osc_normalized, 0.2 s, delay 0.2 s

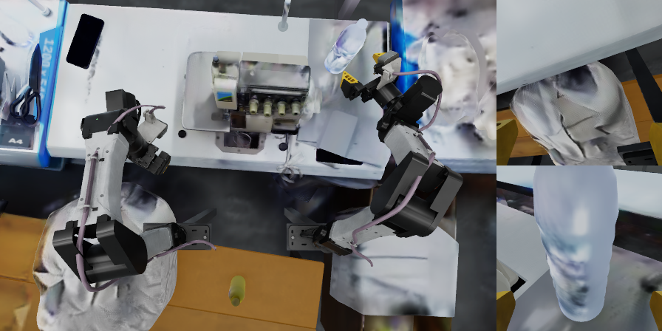R 483 -309 424, 83 49 -26, 51 -86 -2, 94. L 238 294 397, -15 14 -98, -47 -88 -5, 93. Camera 161 -9 1166, 7 1 -100, 0 -100 -1

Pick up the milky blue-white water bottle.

[0.079, 0.052, -0.031, 0.019, -0.047, -0.004, -1.00, 0.060, 0.170, -0.036, -0.041, -0.020, 0.057, -0.99]
